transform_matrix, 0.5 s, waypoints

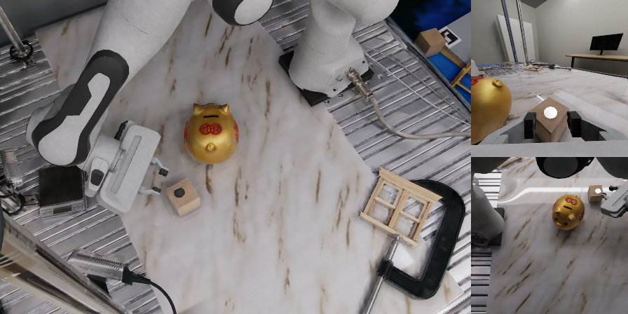R 516 125 100, -64 65 -41, 71 71 0, 36. Camera 576 518 985, -24 -37 -90, -87 48 4
matrix: -0.293 0.708 -0.643 0.516 0.292 0.706 0.645 0.125 0.911 0.001 -0.413 0.100; gripper: 0.036

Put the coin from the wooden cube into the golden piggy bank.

matrix: -0.140 0.710 -0.690 0.488 0.145 0.704 0.695 0.152 0.979 -0.003 -0.202 0.074
